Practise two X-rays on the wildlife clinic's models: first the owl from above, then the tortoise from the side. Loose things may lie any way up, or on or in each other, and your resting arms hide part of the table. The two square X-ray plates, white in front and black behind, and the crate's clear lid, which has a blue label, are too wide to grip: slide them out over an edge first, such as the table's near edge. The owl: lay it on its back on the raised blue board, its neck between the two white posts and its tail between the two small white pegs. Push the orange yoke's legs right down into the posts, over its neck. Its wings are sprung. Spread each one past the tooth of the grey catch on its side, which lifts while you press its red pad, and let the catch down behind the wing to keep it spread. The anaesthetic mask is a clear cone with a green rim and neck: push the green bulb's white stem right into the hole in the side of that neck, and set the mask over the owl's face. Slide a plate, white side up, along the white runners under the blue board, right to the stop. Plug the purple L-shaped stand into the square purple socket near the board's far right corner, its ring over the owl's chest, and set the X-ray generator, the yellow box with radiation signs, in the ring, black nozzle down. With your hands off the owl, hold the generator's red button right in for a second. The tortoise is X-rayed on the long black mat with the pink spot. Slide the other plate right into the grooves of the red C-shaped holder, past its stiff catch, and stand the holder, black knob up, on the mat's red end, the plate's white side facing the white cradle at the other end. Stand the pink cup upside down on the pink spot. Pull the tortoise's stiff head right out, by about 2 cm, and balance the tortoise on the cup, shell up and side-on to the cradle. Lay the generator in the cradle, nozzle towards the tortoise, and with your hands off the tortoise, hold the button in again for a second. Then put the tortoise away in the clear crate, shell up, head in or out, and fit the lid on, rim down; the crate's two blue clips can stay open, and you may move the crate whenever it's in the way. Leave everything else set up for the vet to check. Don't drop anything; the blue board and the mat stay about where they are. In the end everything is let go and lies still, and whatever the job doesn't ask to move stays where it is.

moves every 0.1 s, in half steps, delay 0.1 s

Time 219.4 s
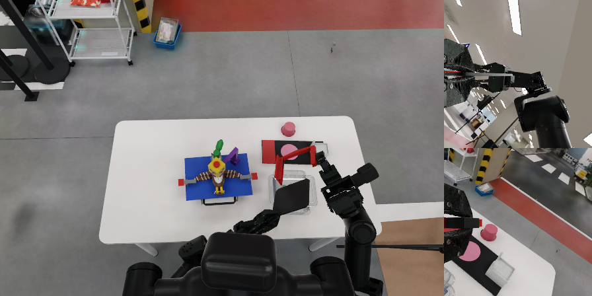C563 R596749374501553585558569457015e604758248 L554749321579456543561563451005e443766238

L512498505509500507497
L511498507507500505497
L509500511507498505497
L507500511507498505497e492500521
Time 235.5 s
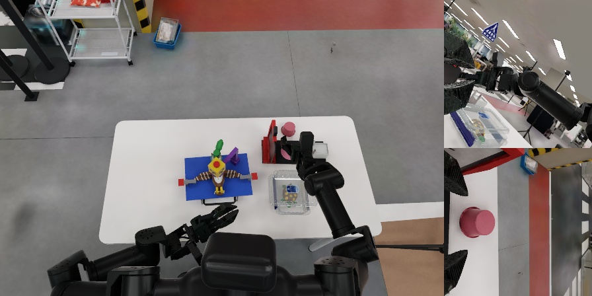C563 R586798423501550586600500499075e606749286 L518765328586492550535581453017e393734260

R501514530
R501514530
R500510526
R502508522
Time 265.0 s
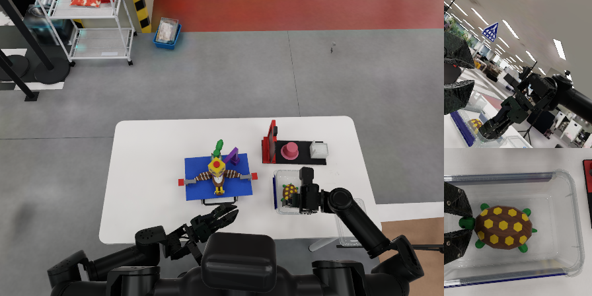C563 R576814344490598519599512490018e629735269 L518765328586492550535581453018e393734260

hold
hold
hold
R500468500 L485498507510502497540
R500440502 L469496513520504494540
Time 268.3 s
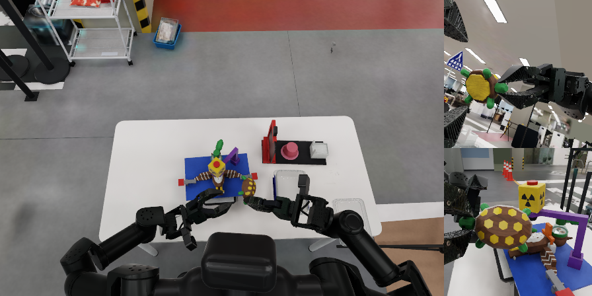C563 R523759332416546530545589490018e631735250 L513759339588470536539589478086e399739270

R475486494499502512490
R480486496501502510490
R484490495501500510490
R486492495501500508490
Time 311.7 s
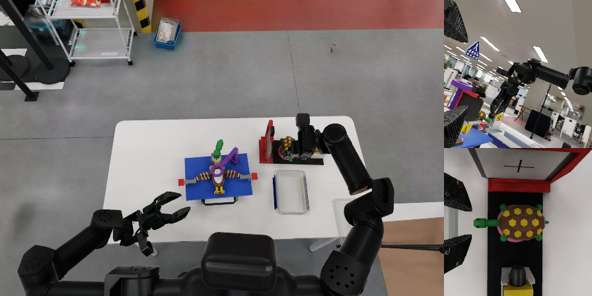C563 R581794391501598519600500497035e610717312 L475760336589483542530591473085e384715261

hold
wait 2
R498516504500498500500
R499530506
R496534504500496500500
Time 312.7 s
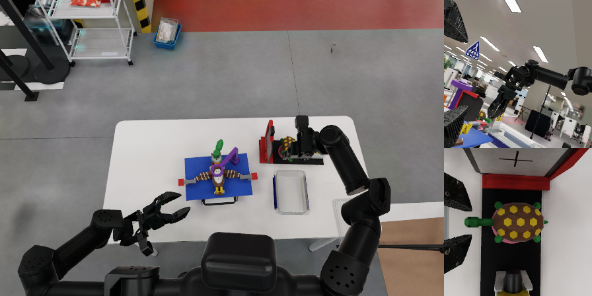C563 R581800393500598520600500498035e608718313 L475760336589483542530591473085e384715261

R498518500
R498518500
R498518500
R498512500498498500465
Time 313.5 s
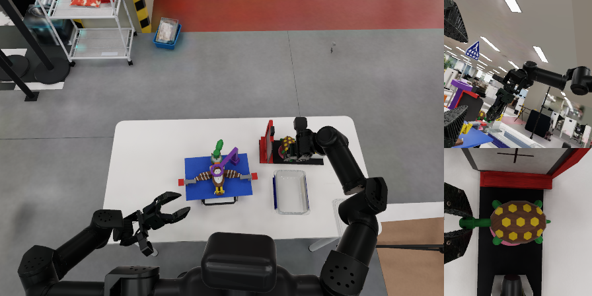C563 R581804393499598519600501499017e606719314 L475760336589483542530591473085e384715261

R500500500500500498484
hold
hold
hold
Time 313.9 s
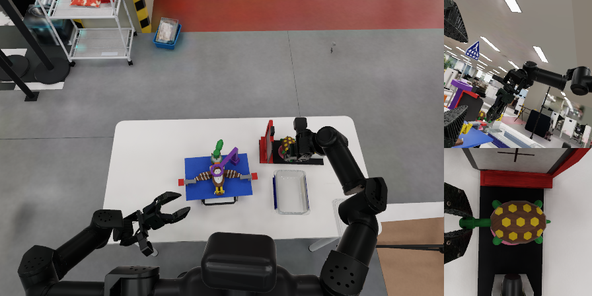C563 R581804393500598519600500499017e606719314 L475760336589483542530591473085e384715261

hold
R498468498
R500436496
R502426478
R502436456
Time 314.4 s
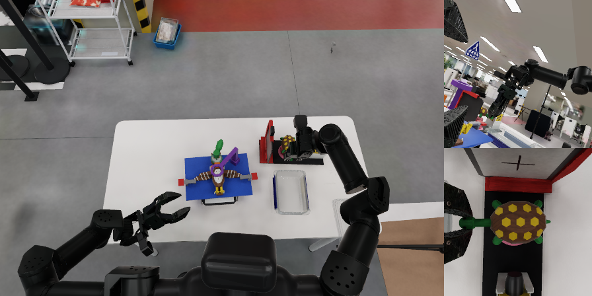C563 R580797392500598519600500499017e608718313 L475760336589483542530591473085e384715261

R502472434500500500490
R501494428
R503506425498502500490
R501504426
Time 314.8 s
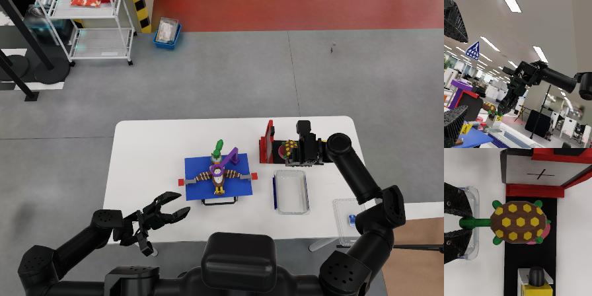C563 R579791379499598519600501498017e619719304 L475760336589483542530591473085e384715261

R501504426e550486449
R501504426498500500490e546478452
R503504423
R501504426
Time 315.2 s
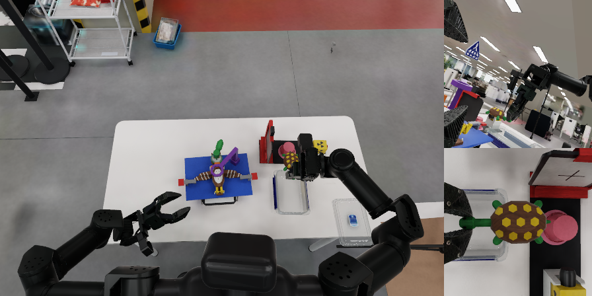C563 R578791365499598518600502497017e628718294 L475760336589483542530591473085e384715261

R500504430
R502502456498500498490
R503506464
R501510468
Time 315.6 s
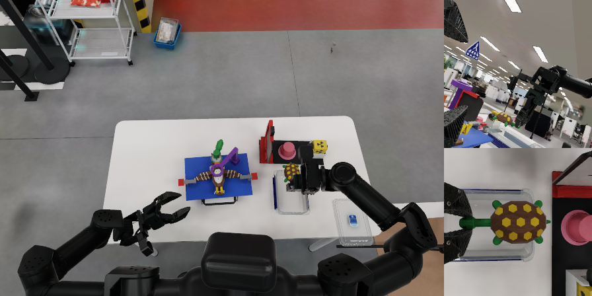C563 R578792354499599517600501497017e633715286 L475760336589483542530591473085e384715261

R503512466e516480480
R504508474e515480485
R506504479
R505504484
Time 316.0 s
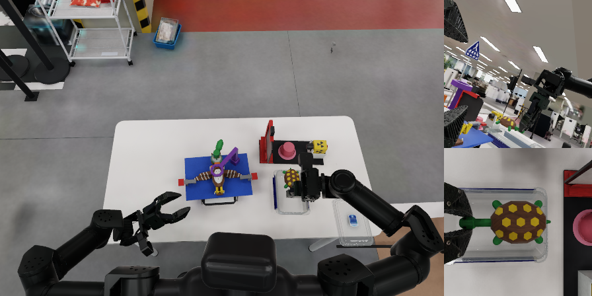C563 R578794348499599517600501497017e635713283 L475760336589483542530591473085e384715261

R503506484
R503506484
R503506484
R503504486
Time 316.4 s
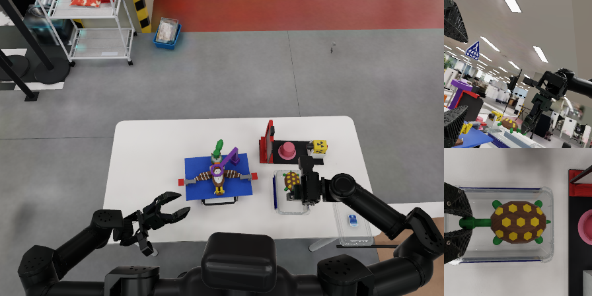C563 R578795345499599517600501497017e636712281 L475760336589483542530591473085e384715261

R503502492
hold
hold
hold
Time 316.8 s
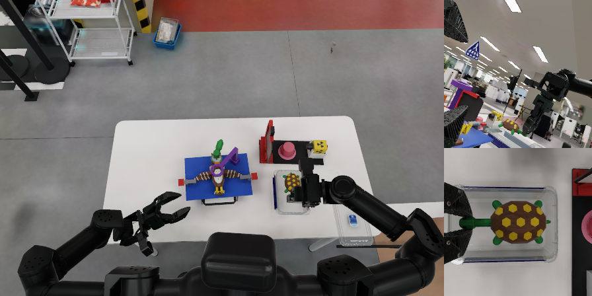C563 R578795344499599517600501497017e637712280 L475760336589483542530591473085e384715261

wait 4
R502522500500502500490
R502544500
R500556496
R498552496
R498538498
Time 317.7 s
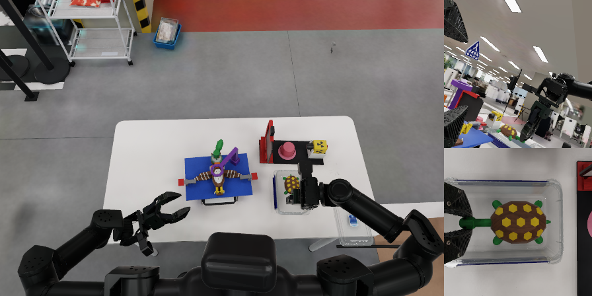C563 R579803344500599517600501496017e636714280 L475760336589483542530591473085e384715261

R498532498
R498528500
R498526498
R498520498
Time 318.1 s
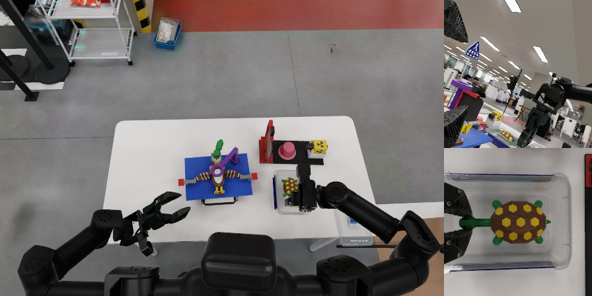C563 R579809344500599517600501496017e635717281 L475760336589483542530591473085e384715261

R498516500
R498516500
R498510500
R498508498
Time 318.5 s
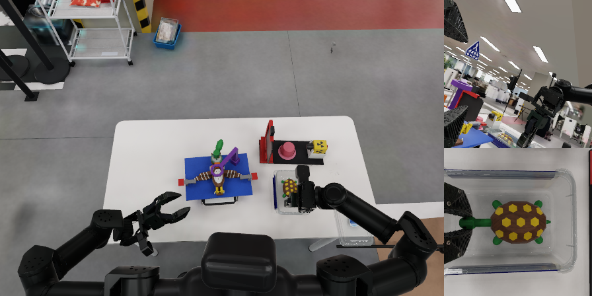C563 R579813344500599517600501496017e635718281 L475760336589483542530591473085e384715261

R498508500
R498510500
R498508500
R498506500498502502514
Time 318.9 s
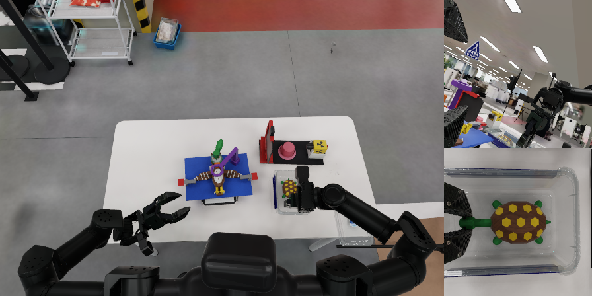C563 R579814344500599517600501496017e634718281 L475760336589483542530591473085e384715261

R498504498498502500513
R500502498498500500511
R498502498500498500505
hold
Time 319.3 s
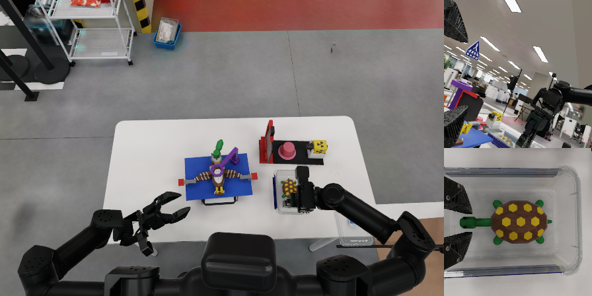C563 R579814344500599516600501496028e634719281 L475760336589483542530591473085e384715261

hold
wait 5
R500462498
R499424494
R508402499504502502500
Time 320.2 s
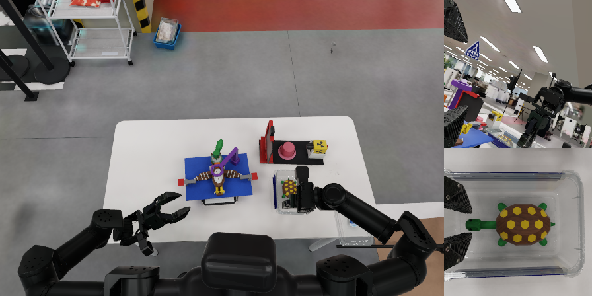C563 R578813342499599515600501496028e634718281 L475760336589483542530591473085e384715261

R512404495506504501500
R526440478517510509505
R537472461526516516505
R555498437522518516500
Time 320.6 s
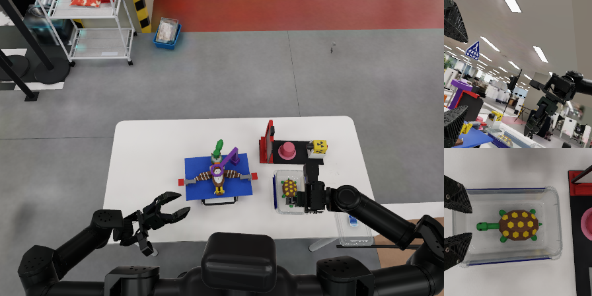C563 R579795340493597525599509491031e641704272 L475760336589483542530591473085e384715261

R552506431522518516500
R552510431522520516500
R547512425520520516500
R550514427520520516500
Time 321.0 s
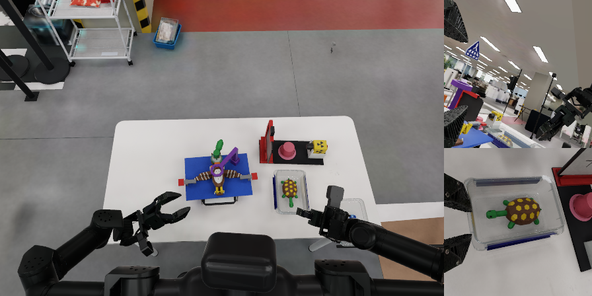C563 R587795331484588545595526482033e644681257 L475760336589483542530591473085e384715261

R548514427520520518500
R548516427518520518500e495480492
R546516428518520518500e500504500
R546520430520520518500
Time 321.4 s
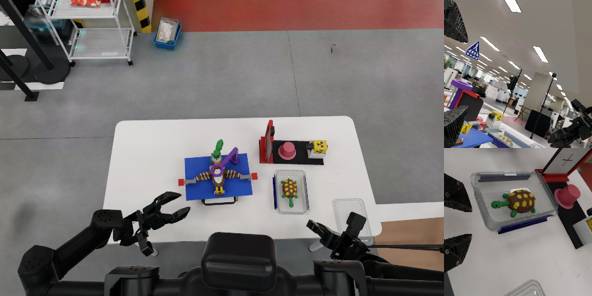C563 R595795320479575562587544476033e643675252 L475760336589483542530591473085e384715261

R544520432520518520500
R542522436520518520500
R545522442520518520500
R541524448518516522500
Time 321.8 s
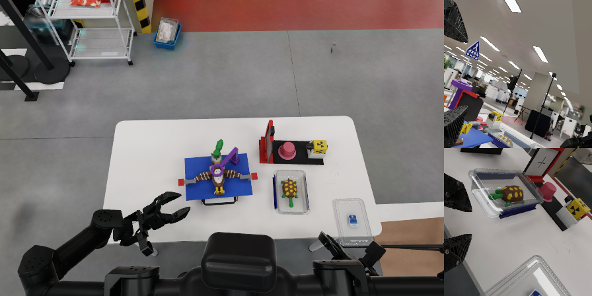C563 R604797309478560577575561475033e644683252 L475760336589483542530591473085e384715261

R544524456518516524500
R547522468520516524500
R548522474520516524500
R549524482520514526500
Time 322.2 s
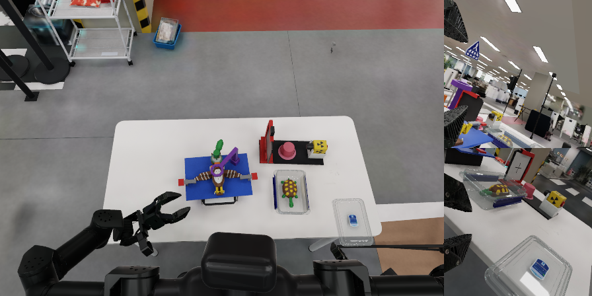C563 R614801300479544587559577476033e644696253 L475760336589483542530591473085e384715261

R551526487521512528500
R558530495519512528500
R560532499519512528500
R562532498519510528500
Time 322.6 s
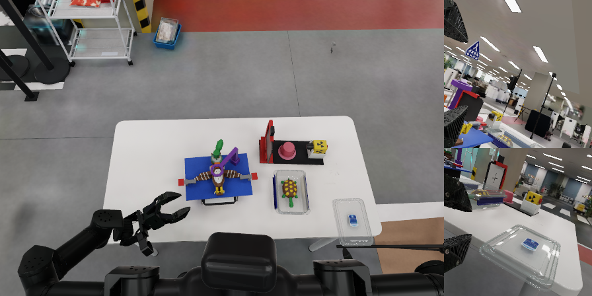C563 R625805297481527594539590482033e643708255 L475760336589483542530591473085e384715261

R562534498517510531500
R538522501510506517500e486540483
R532520499507506513500e486536477
R542518494510508517500
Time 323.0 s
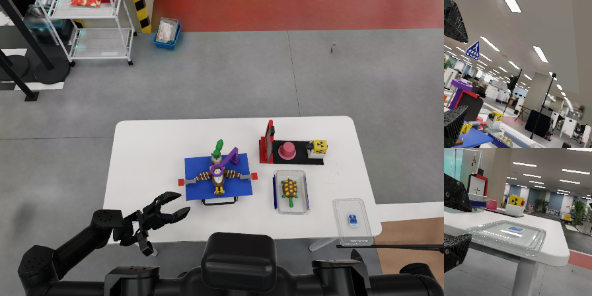C563 R635811297483514598521597490033e639719255 L475760336589483542530591473085e384715261

R542520496512508517500
R522514500507504509500
R518510500505504508500
R522508500505504510500
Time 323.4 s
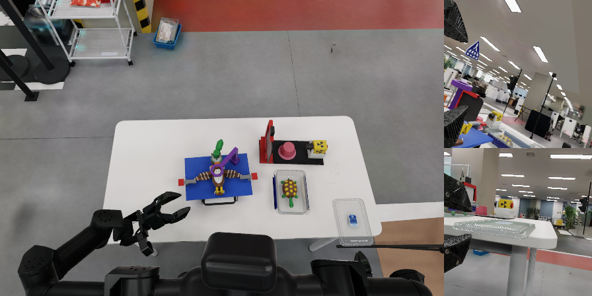C563 R641814296487507599510599494033e635727251 L475760336589483542530591473085e384715261

R522510500507504507500
R518508500505502506500e484524473
R514506501505502506500e484520473
R522504498505506506500
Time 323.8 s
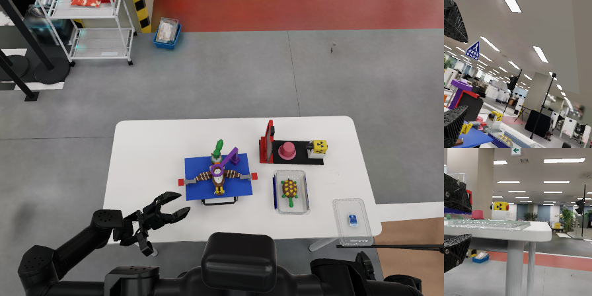C563 R643816297487504599505600497033e633732249 L475760336589483542530591473085e384715261

R516506499505504506500
R514506501505502506500
R510502501
R504500504e497502488
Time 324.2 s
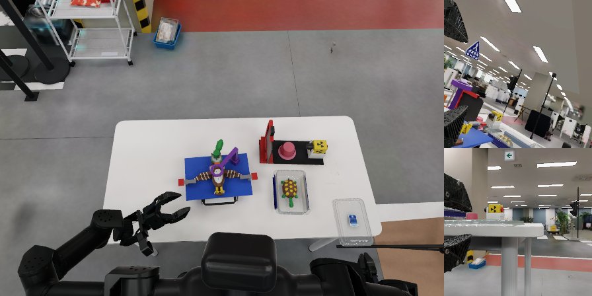C563 R647817296490500600500600499033e629737246 L475760336589483542530591473085e384715261

R500498504e501496490
R506496501
hold
hold
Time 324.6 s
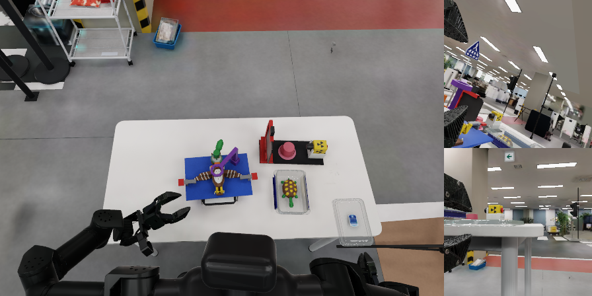C563 R647817296490500600500600500033e628737245 L475760336589483542530591473085e384715261

hold
hold
hold
hold
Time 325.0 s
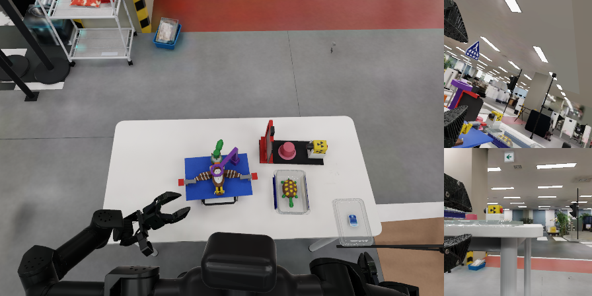C563 R647817296490500600500600500033e628737245 L475760336589483542530591473085e384715261

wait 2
R499500514
R498500526
R499498530
R498498526
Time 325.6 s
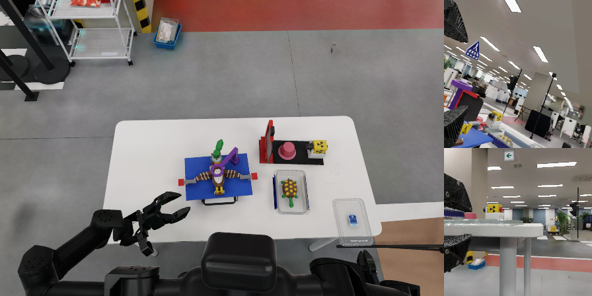C563 R647817299490500600500600500033e629736245 L475760336589483542530591473085e384715261

R498498520e503492488
R500498518e502492482
R507496513
R499500512
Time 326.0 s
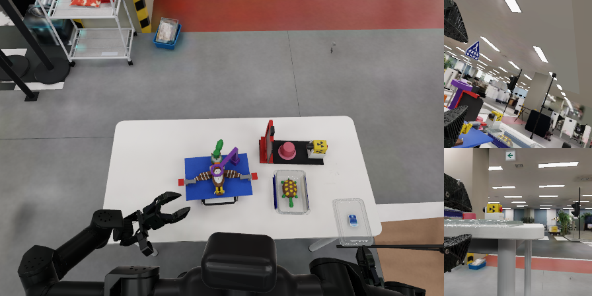C563 R647817303490500599500600500033e629735245 L475760336589483542530591473085e384715261

R497500514
R499500510
R501498506500502498467e501496488
R500498502500502500467e501496486
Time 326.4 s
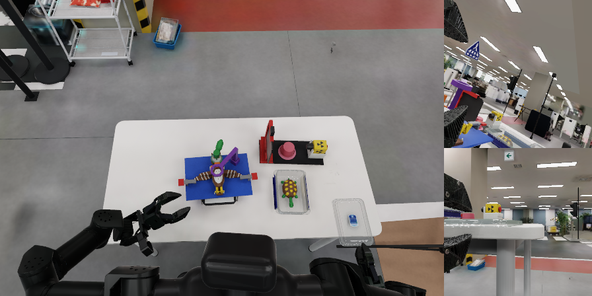C563 R646817305490500600500600500029e629735245 L475760336589483542530591473085e384715261

R504496500502502500475
R502500500500500500490
R498500500500500500490
R498500500500500500490
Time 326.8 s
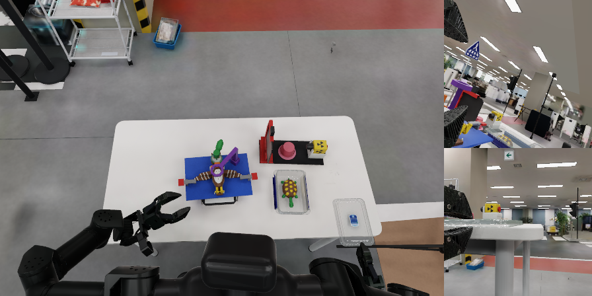C563 R647817305491500600501600500011e630735243 L475760336589483542530591473085e384715261

hold
hold
hold
hold
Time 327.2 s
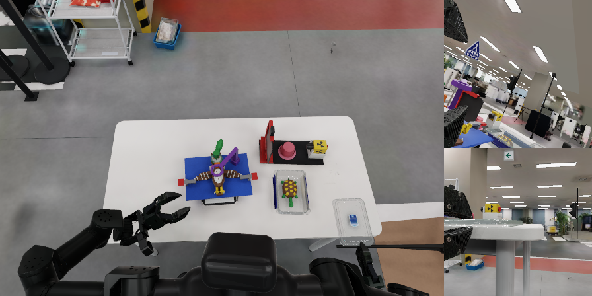C563 R647817305491500600501600500011e631733243 L475760336589483542530591473085e384715261

R496462500
R492424501
R477406510
R459408518e548390524
R437418534496500504490e535402535
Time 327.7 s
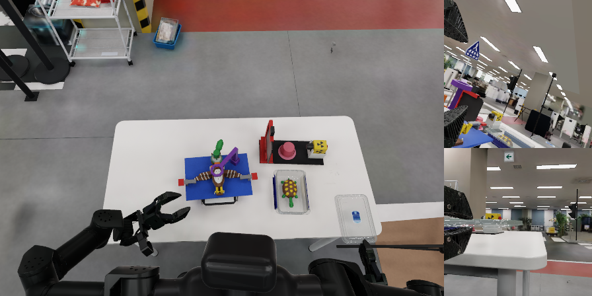C563 R644803307491500600502600500011e639718246 L475760336589483542530591473085e384715261

R424430543494502503490
R422448543
R429464535496498502490
R437470532494500503490
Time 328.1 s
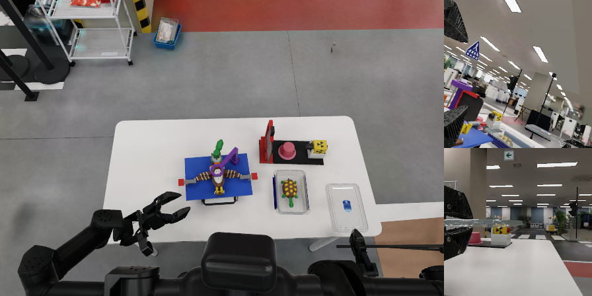C563 R630791315492503600501600497011e643704253 L475760336589483542530591473085e384715261

R460480522
R456488522
R444494525498502500490
R429490533498502502490
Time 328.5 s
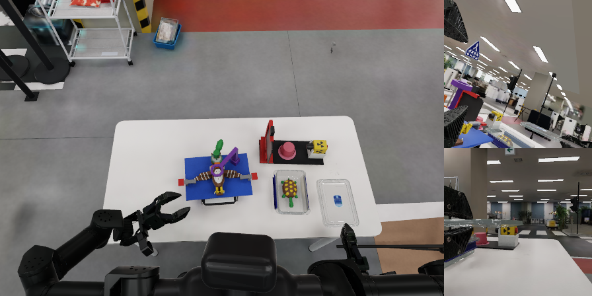C563 R621788319492506600501600494011e644701256 L475760336589483542530591473085e384715261

R452492520
R454496520498502502490
R442502523
R426498531498502504490
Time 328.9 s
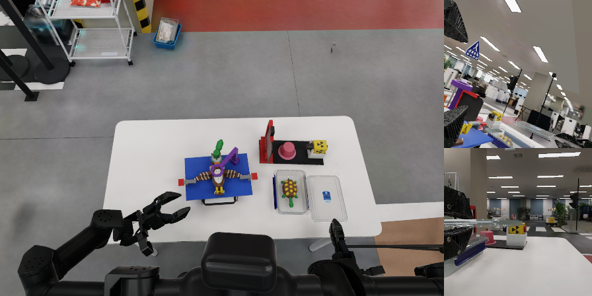C563 R612788323493508599501600492011e644703255 L475760336589483542530591473085e384715261

R454498520
R454496520498502502490
R442500525
R432496526498502504490e482552451
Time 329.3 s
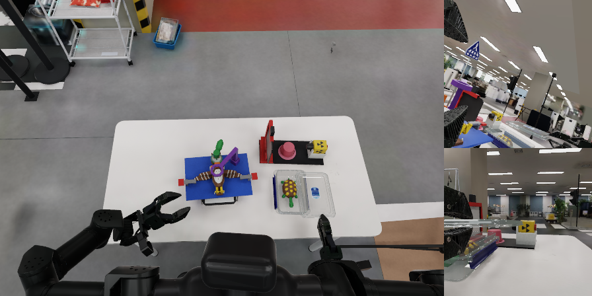C563 R601789327494511599501599489011e642708251 L475760336589483542530591473085e384715261

R453498518e484540459
R469500511498506502490
R465500513
R463498513498502502490
